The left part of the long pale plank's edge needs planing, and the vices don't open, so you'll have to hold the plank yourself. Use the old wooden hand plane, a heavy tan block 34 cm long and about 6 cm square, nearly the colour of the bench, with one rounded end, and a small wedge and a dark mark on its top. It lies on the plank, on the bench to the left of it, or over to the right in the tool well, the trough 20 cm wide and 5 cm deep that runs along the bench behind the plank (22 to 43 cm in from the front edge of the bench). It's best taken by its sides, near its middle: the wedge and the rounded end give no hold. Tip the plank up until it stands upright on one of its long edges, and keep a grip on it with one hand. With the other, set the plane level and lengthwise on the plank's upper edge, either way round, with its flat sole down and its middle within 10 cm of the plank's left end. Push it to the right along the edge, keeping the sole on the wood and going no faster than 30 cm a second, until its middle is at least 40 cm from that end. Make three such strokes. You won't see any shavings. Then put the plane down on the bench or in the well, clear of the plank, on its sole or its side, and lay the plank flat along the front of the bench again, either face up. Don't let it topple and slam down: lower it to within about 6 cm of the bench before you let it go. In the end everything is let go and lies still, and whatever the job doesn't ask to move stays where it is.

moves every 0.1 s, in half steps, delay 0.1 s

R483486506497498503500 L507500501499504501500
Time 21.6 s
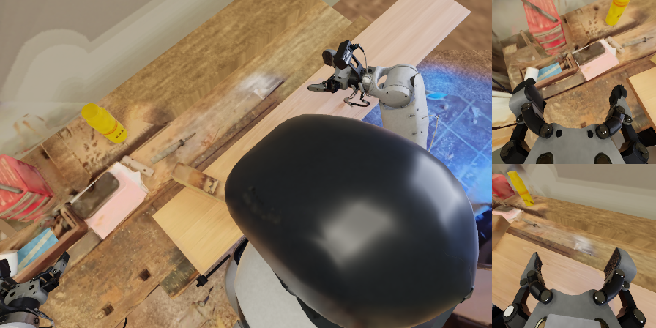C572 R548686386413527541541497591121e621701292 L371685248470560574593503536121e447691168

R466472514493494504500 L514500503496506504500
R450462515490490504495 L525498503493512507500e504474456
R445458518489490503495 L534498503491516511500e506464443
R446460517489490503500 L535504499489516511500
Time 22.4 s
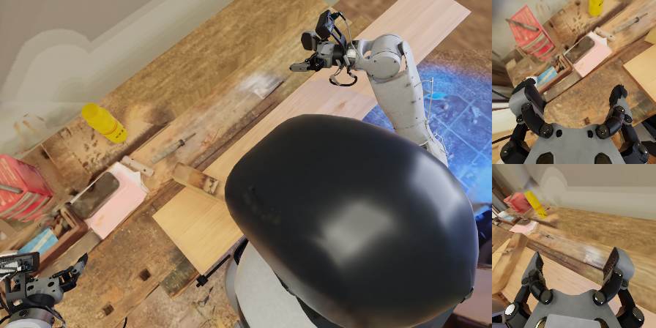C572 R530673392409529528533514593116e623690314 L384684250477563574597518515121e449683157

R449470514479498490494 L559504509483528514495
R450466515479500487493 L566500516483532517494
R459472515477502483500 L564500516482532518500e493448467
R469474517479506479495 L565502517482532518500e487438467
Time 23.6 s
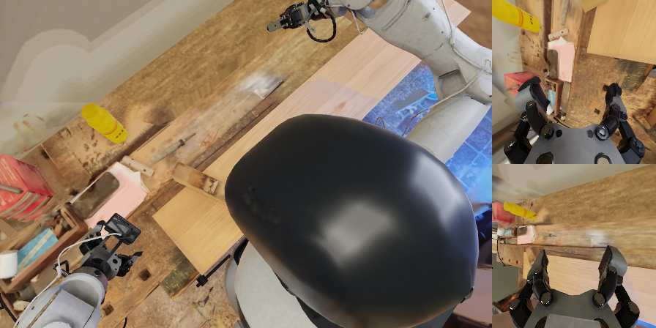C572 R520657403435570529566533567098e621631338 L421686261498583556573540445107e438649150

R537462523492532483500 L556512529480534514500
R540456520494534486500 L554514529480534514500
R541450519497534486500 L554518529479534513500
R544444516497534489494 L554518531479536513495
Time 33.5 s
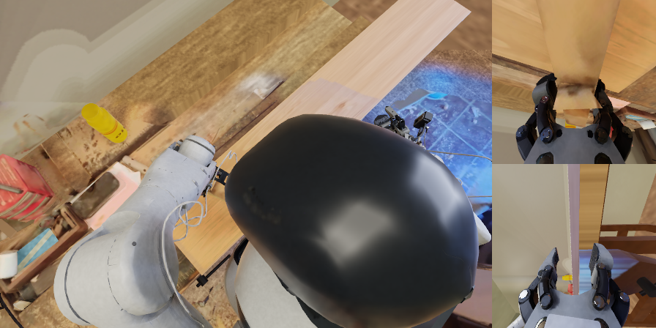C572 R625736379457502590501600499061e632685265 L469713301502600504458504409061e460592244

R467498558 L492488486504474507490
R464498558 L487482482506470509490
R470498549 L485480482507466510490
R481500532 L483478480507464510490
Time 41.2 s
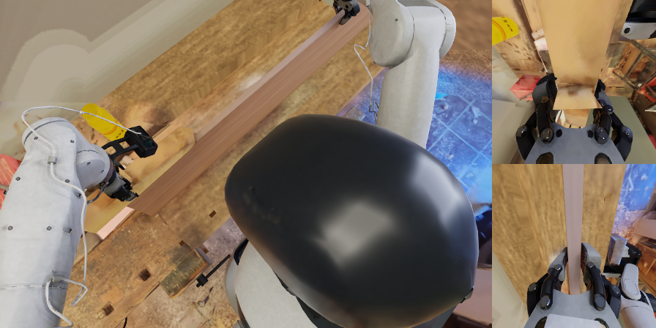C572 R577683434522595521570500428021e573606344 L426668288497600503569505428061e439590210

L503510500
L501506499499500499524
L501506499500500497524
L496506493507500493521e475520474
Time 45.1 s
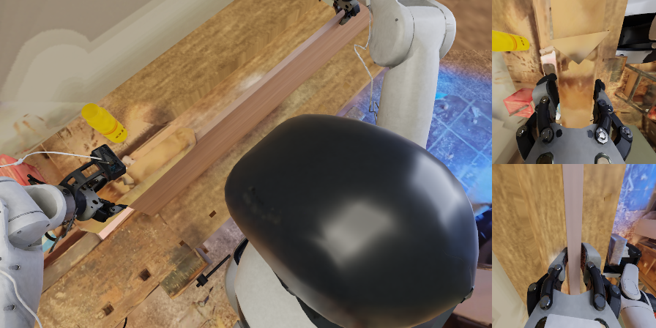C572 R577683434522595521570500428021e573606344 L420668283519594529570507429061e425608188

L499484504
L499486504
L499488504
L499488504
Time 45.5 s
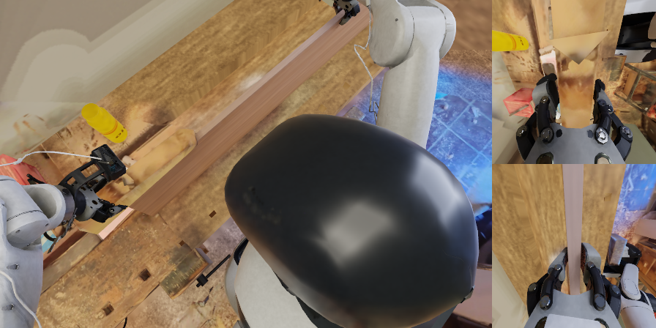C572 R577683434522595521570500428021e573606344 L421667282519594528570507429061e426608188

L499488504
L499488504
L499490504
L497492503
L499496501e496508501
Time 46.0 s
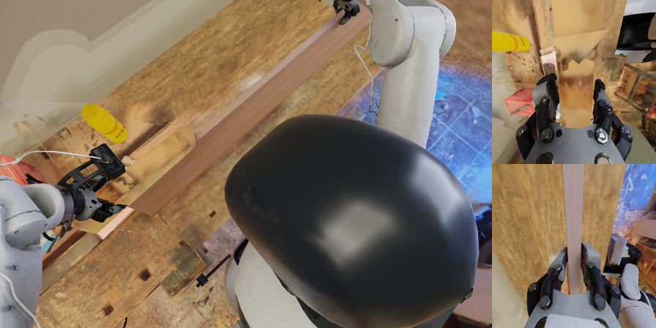C572 R577683434522595521570500428021e573606344 L420666283519594529570508429061e426608188

Le496508501
hold
hold
hold
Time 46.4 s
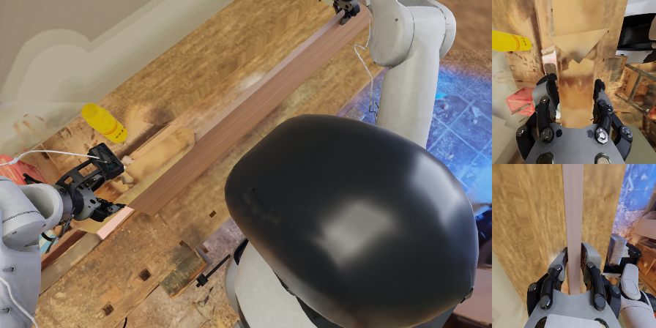C572 R577683434522595521570500428021e573606344 L420666283519594530570508429061e425608187

L501504501
L503504503
L510504510
L518504518
L530504527
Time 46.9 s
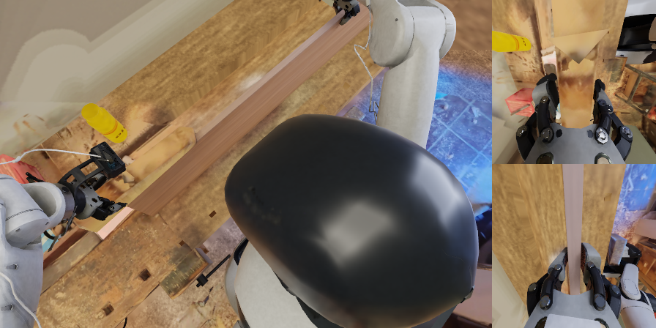C572 R577683434522595521570500428021e573606344 L421666284519594530570508429061e425608189

L538502533
L541500536e496502533
L542500537e494504534
L542500537
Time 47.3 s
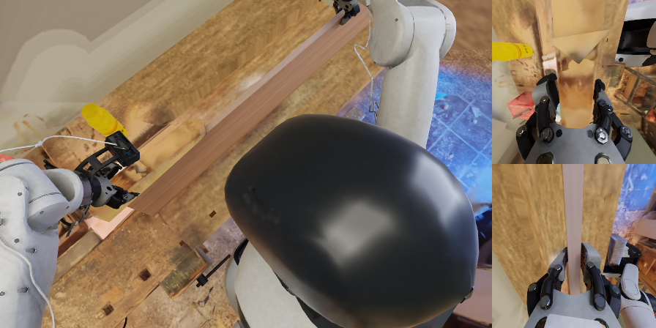C572 R577683434522595521570500428021e573606344 L428667291519594530571508430061e425607194

L542500537
L542500537
L541500538
L539498537
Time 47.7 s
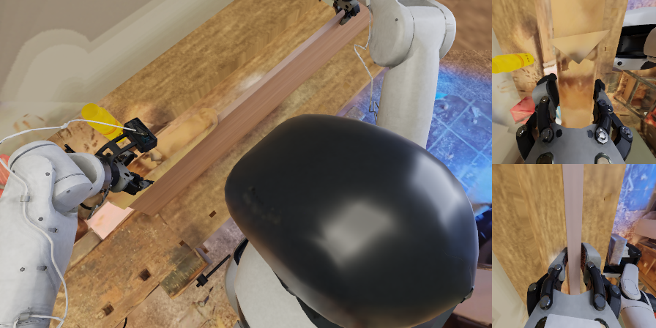C572 R577683434522595521570500428021e573606344 L436667298519594529570508429061e426606201

L539498537
L538498538
L538498538
L538498538
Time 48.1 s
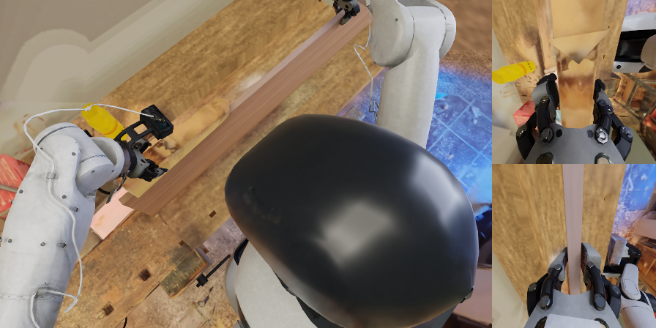C572 R577683434522595521570500428021e573606344 L443667305519594529570508429061e428604208

L539500537
L539500537
L539498537e524480541
L538498538e528478543
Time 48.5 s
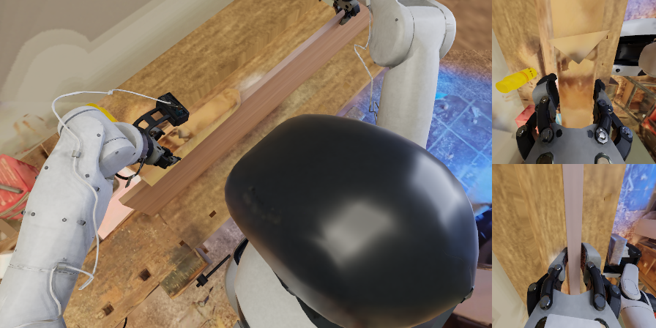C572 R577683434522595521570500428021e573606344 L451667313519594529570508429061e431602216

L534496537
L534498537
L535496538
L538498538
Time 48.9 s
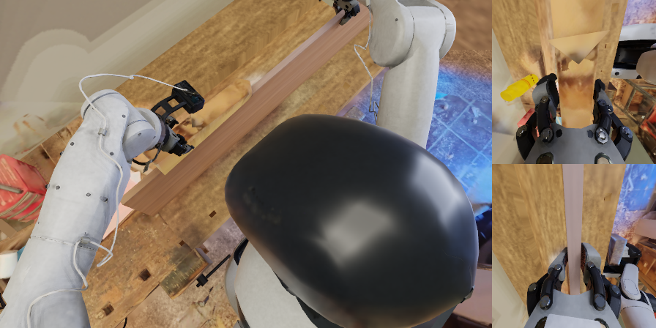C572 R577683434522595521570500428021e573606344 L459667320519594529570508429061e436599224

L538498538
L538498538e534490540
L538498538e537490540
L534498537
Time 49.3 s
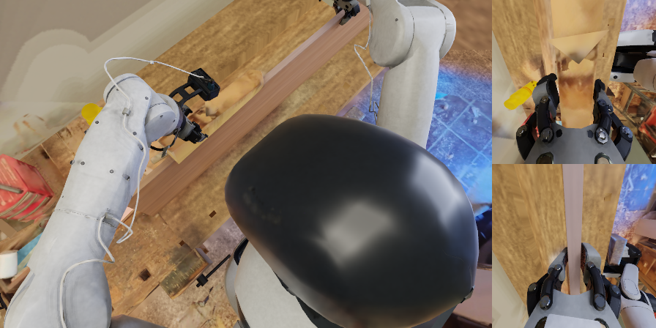C572 R577683434522595521570500428021e573606344 L467667328520594529570507429061e441598232

L532496538
L535498538
L538498538
L535498536
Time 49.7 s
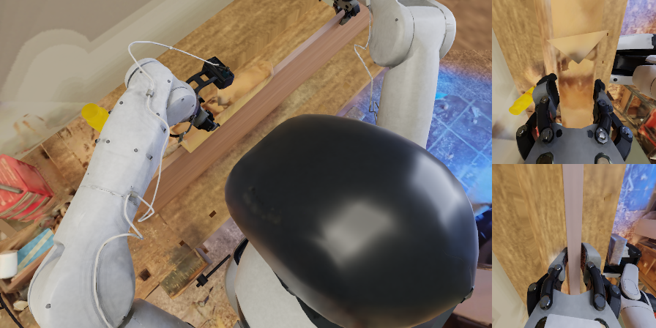C572 R577683434522595521570500428021e573606344 L474666335519594529570508429061e447598239

L528498531
L521498524e531498523
L517498520e527496519
L511498517
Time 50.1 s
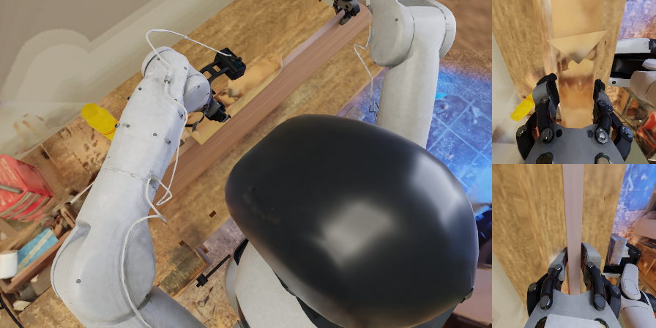C572 R577683434522595521570500428021e573606344 L481667341520594529570507429061e452599245

L507496516
L506498511
L506498511
L504498507
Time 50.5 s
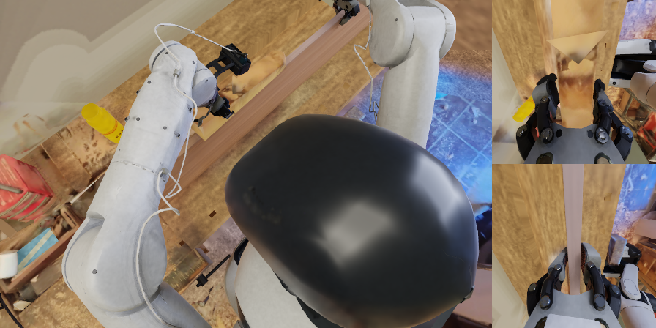C572 R577683434522595521570500428021e573606344 L483666343519594529570508429061e455599248

L506498509
L506498509
L506498509
L501498504
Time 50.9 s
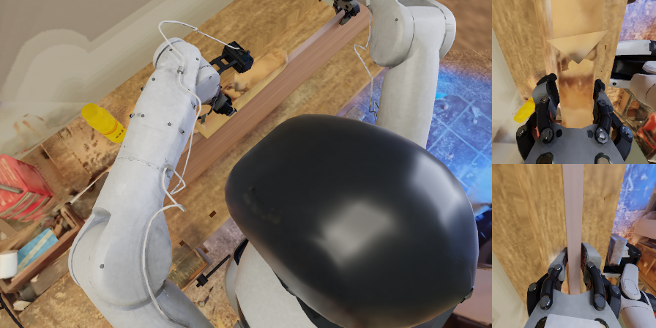C572 R577683434522595521570500428021e573606344 L484666345519594529570508429061e456600249

hold
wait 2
L492498494
L486498489
L466496469
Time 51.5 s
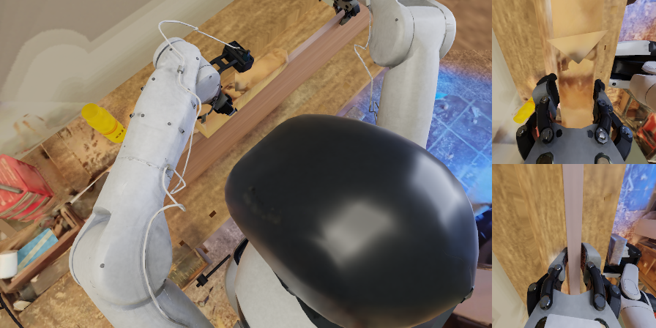C572 R577683434522595521570500428021e573606344 L484666344519594529570508429061e456599248

L449494455
L454496462
L456498462
L452498455
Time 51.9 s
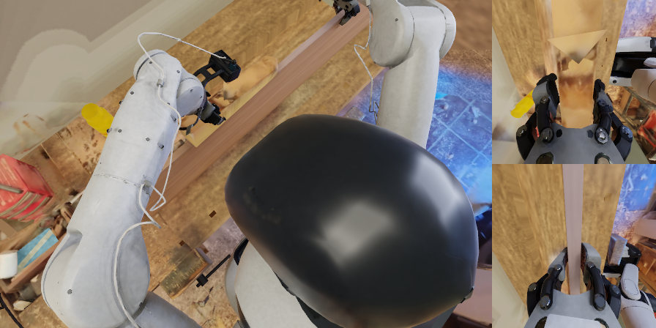C572 R577683434522595521570500428021e573606344 L477666337520594529570508429061e450597241

L438498446
L458498463
L462500464
L455500455
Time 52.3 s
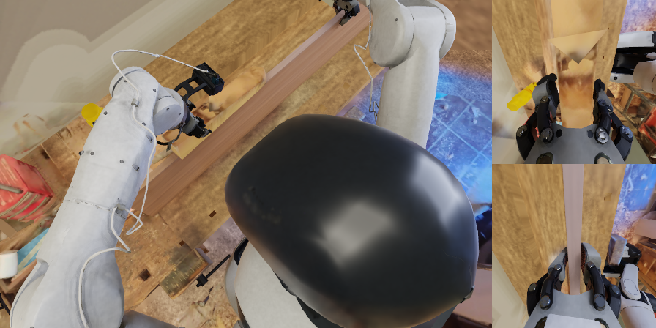C572 R577683434522595521570500428021e573606344 L468666329520594529570508429061e444596233

L439498445
L458498463
L462498464
L455500455
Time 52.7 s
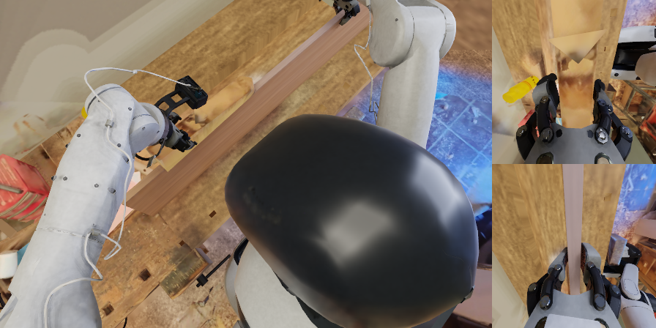C572 R577683434522595521570500428021e573606344 L459666321520594529570508429061e438595224

L441500446
L461500463
L462498464
L455498455
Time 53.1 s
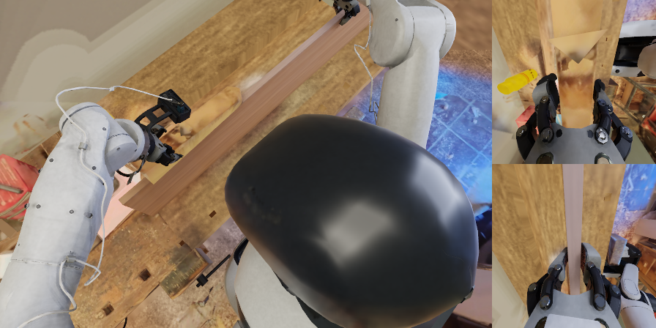C572 R577683434522595521570500428021e573606344 L451666312520594529570508429061e434596215

L441500446
L461500463
L462500462e480520463
L455498455e478526455
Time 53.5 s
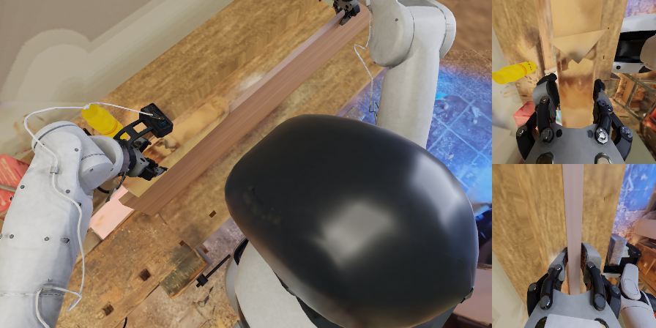C572 R577683434522595521570500428021e573606344 L442666304519594529570508429061e431598207

L445500447
L466500466
L465502464
L455500455
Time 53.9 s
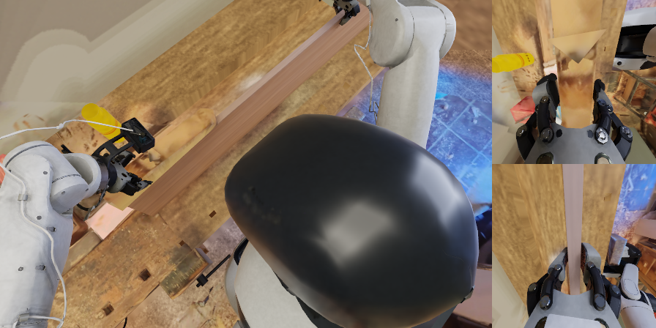C572 R577683434522595521570500428021e573606344 L434666296520594529570508429061e428602198

L444502446
L449504452e487530459
L454506456e487532462
L469508469
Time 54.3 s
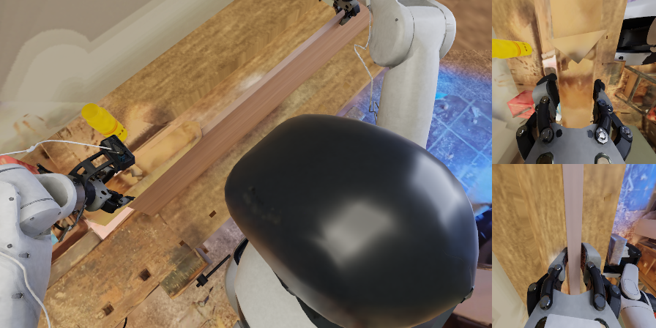C572 R577683434522595521570500428021e573606344 L424666286519594529570508429061e426606191

L482506482
L493506493500500500514
L497510497499500501512
L499512499499500501511
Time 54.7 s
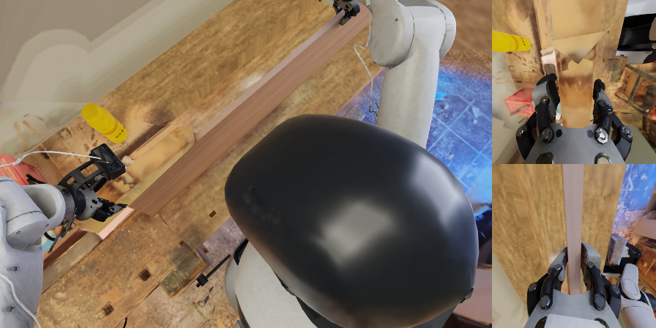C572 R577683434522595521570500428021e573606344 L420667283519593530570508429066e425609187

L501518496e492520500
L503516494499502499460e492518500
L504512496497502497460
L501510496497500500460
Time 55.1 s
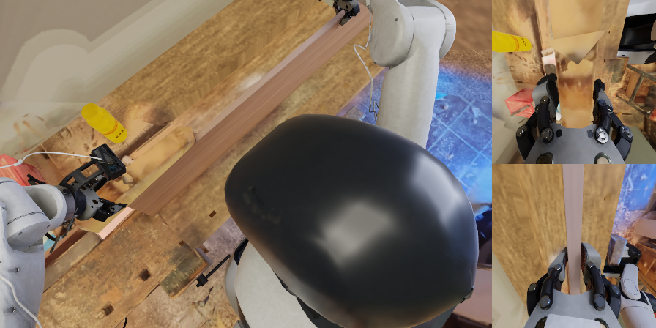C572 R577683434522595521570500428021e573606344 L420668283519593530570509429061e424611187

L501510496497500500460
L501510496497500500460
L501510496
L501510496
L501506496
L501500496
L508494503
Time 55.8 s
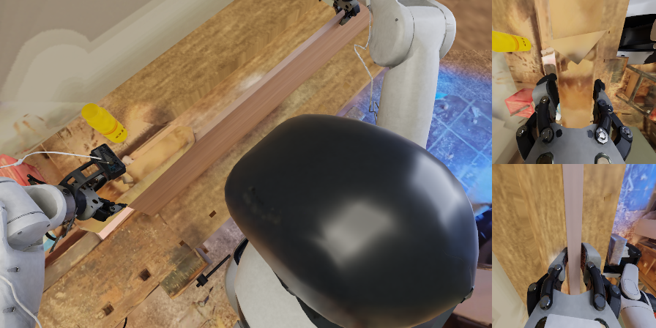C572 R577683434522595521570500428021e573606344 L420668283519593530570508429061e424611187

L514490511
L528490526
L535490536
L541490541
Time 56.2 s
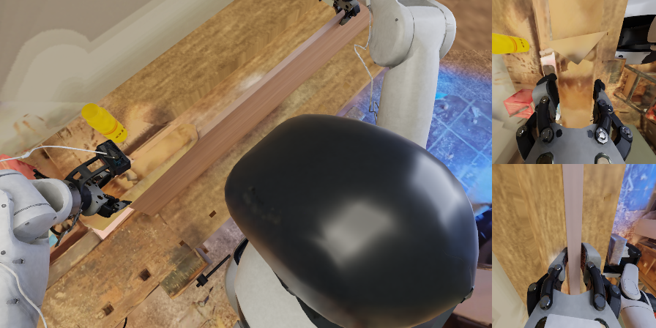C572 R577683434522595521570500428021e573606344 L423668286519594528571507430061e425609190

L544492541
L542492540
L542492540
L544492541
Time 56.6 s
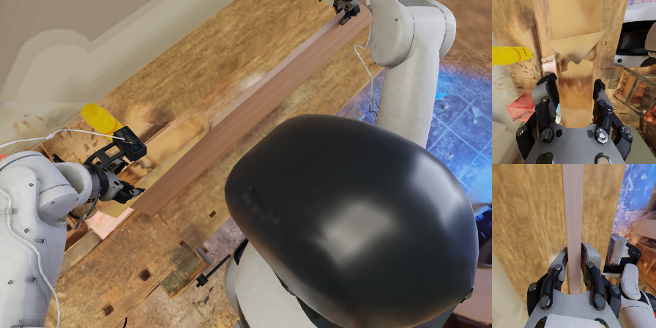C572 R577683434522595521570500428021e573606344 L431667293519594528571507429061e425607197

L544492541
L541492541
L541492541
L541490541
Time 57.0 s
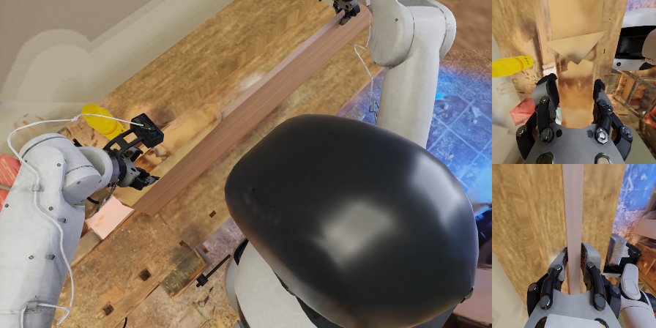C572 R577683434522595521570500428021e573606344 L439667300519594528570507429061e427604204

L541490541
L541490541
L541492541
L541492541
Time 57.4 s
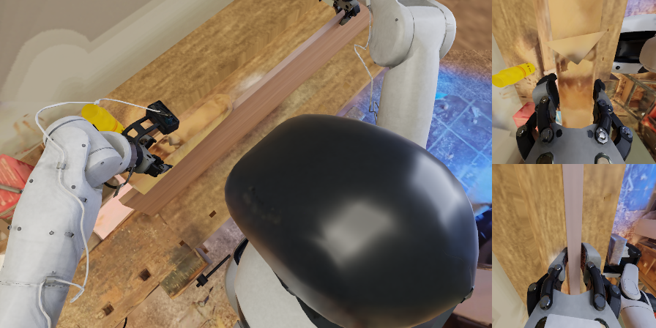C572 R577683434522595521570500428021e573606344 L446667308519594528570507429061e429602212

L541492541
L544490541
L544490541
L541490541e530480538
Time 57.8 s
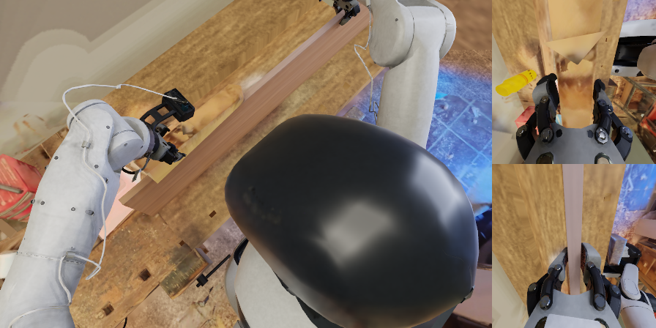C572 R577683434522595521570500428021e573606344 L454667315519594528570507429061e432601219

L541492541e532480538
L537490540
L535490541
L539490543
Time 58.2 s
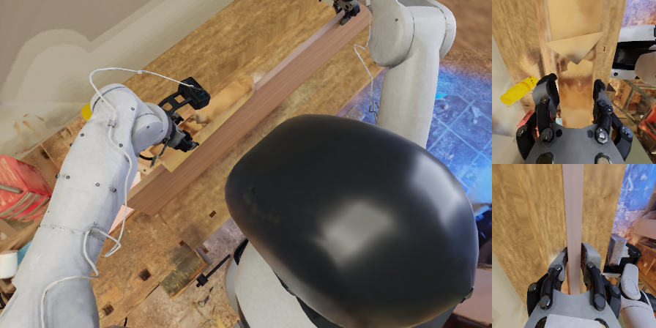C572 R577683434522595521570500428021e573606344 L462667322519594528570507429061e438598227

L542492543
L542492540
L541490541e537490537
L541490541e539490537
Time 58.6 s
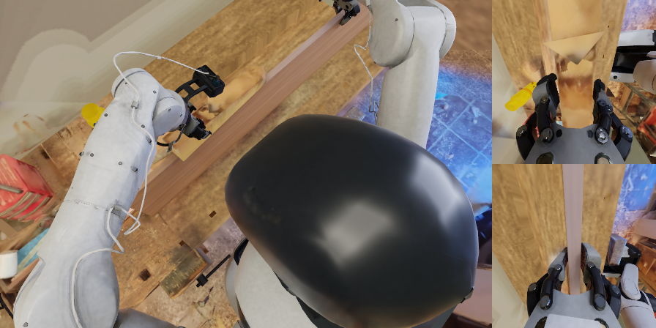C572 R577683434522595521570500428021e573606344 L469667330519594528570507429061e443598235

L538490541
L537492540
L534492537
L525492526
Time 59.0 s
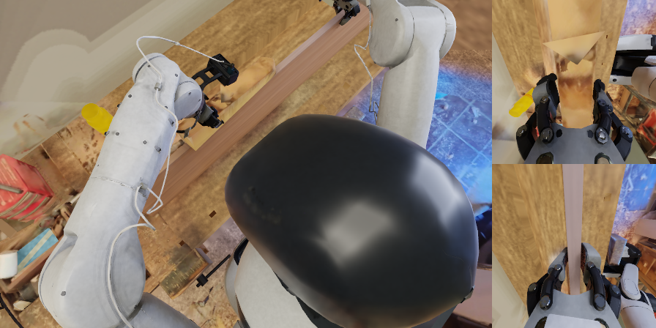C572 R577683434522595521570500428021e573606344 L477667337519594528570507429061e449598242

L521490521
L518490521
L521490521
L517492517e523494511
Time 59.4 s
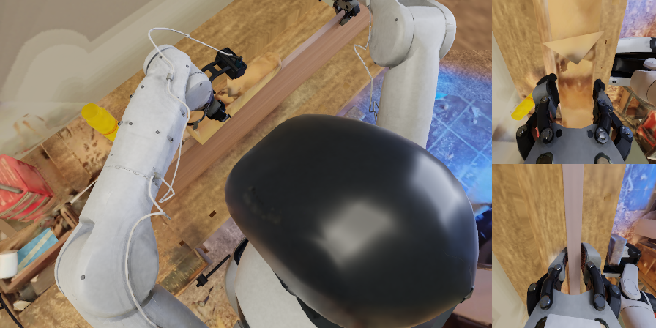C572 R577683434522595521570500428021e573606344 L480667341519594528570507429061e453599246

L514492514e520492509
L504492510
L504490510
L507490513
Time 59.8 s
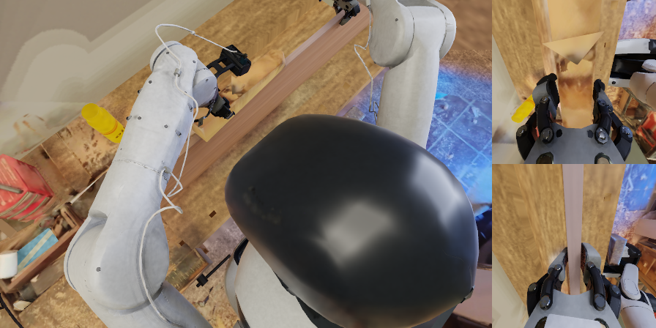C572 R577683434522595521570500428021e573606344 L483667343519594528570507429061e456599248

L510490513
L508492511
L504492507
L504492504
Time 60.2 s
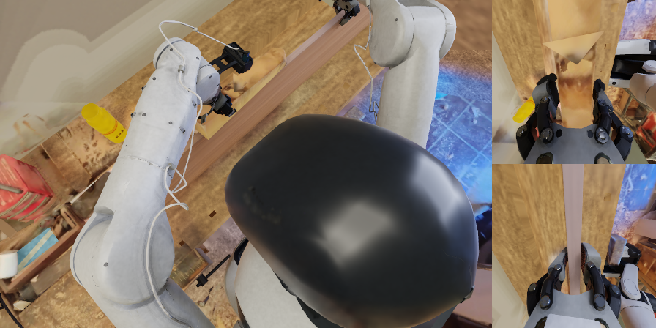C572 R577683434522595521570500428021e573606344 L484667344519594528570507429061e457599249

L503492503
L503492503
L503492503
L503492503
L500494503
L499496501
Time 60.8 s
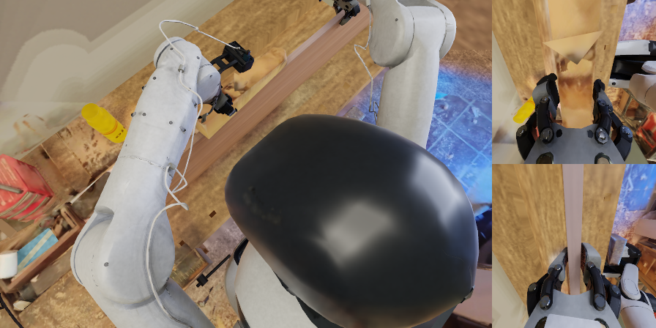C572 R577683434522595521570500428021e573606344 L484666345519594529570507429061e457600249

hold
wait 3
L492498494
L486498489
L468498470
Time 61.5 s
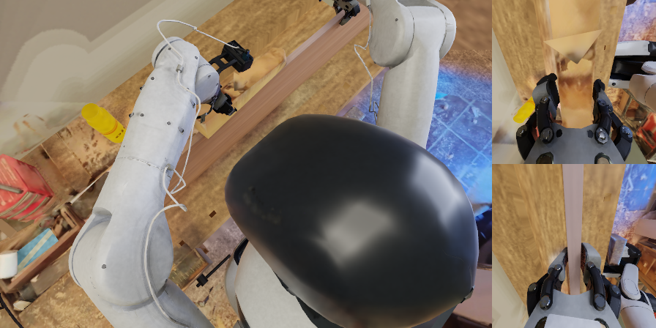C572 R577683434522595521570500428021e573606344 L484666344520594529570508429061e456599248

L452500455
L458502460
L461504460
L456504453
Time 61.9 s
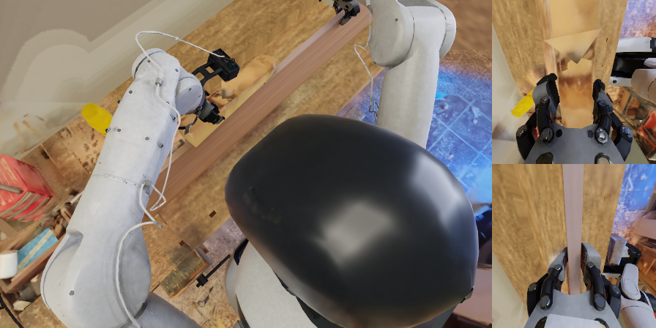C572 R577683434522595521570500428021e573606344 L476665337519593530570508429061e450596241

L442504445
L461504463
L466504463
L459504453
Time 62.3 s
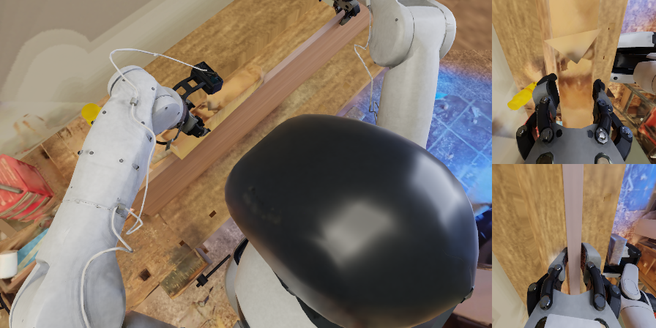C572 R577683434522595521570500428021e573606344 L467665329519594530570508429061e444595232

L444504443
L462504462
L465504464
L458504455
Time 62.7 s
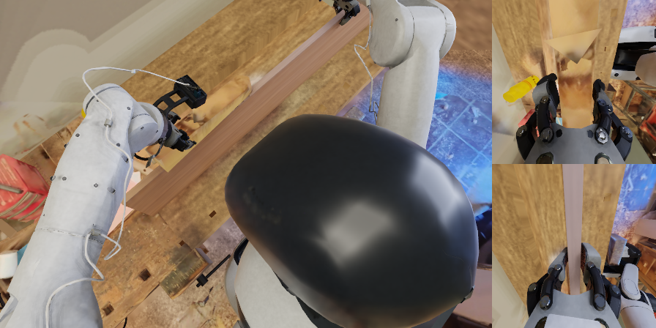C572 R577683434522595521570500428021e573606344 L459665321519594530570508429061e439595224

L444504446
L463502463
L466502463
L459504453
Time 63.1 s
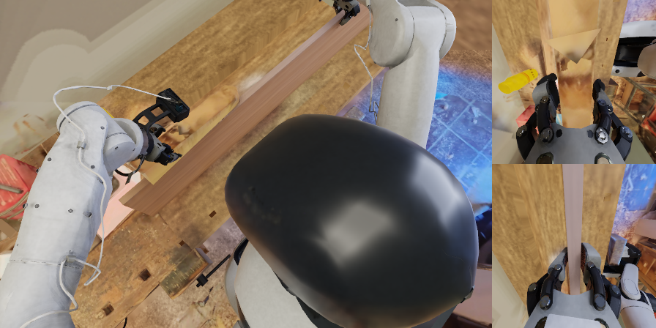C572 R577683434522595521570500428021e573606344 L450665313519594530570508429061e435596215

L445504445e469524446
L462504462e476522465
L468504464
L462504456
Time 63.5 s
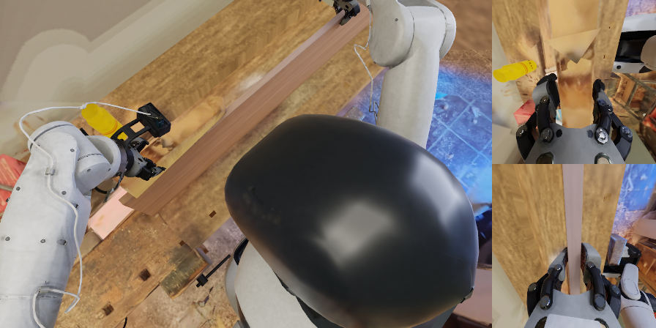C572 R577683434522595521570500428021e573606344 L441665304519594530570508429061e431599206

L448504447
L465504464
L466504463
L458504455e483530460
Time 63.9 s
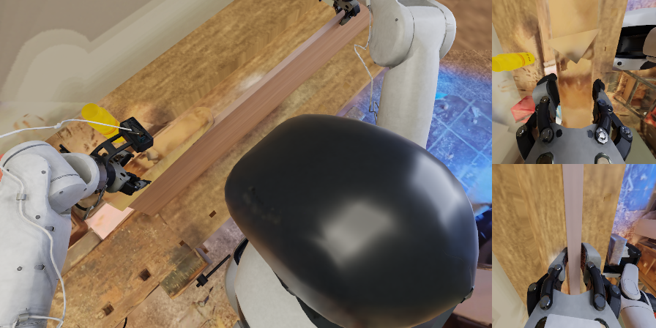C572 R577683434522595521570500428021e573606344 L433665296520593530570508429061e428602198

L448506447e483534455
L455510455
L459510456
L470512467
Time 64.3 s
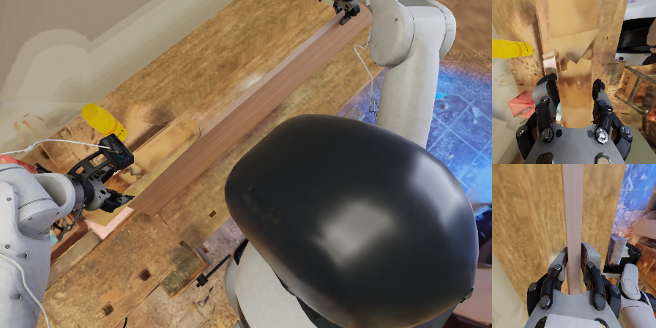C572 R577683434522595521570500428021e573606344 L424665286519594530570508429061e426606191

L482510482
L494512494500502500514
L497516497497502500513e490520499
L503518497497500500511e490522501
